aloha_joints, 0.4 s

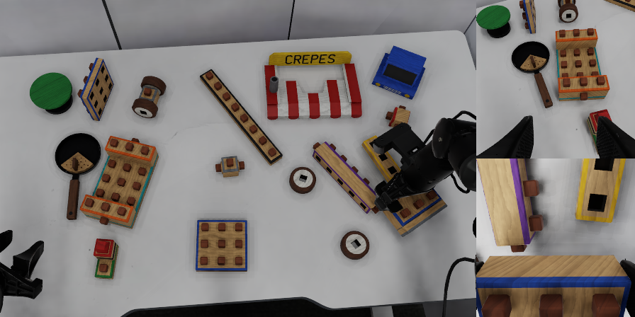R joints -8 103 -63 6 53 -42, 324 -332 73, 3 9 -100, 50 -87 -6, 95. L joints 37 46 -28 -51 57 81, 226 297 206, 70 -26 -67, -36 -93 -2, 45. Camera 24 -13 940, 40 -2 -92, -6 -100 0
[0.646, 0.805, -0.492, -0.884, 0.988, 1.415, 0.46, -0.147, 1.804, -1.092, 0.097, 0.926, -0.728, 0.96]

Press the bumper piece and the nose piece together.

[0.646, 0.805, -0.491, -0.889, 0.988, 1.416, 0.46, -0.222, 1.901, -1.161, 0.009, 0.908, -0.876, 0.55]
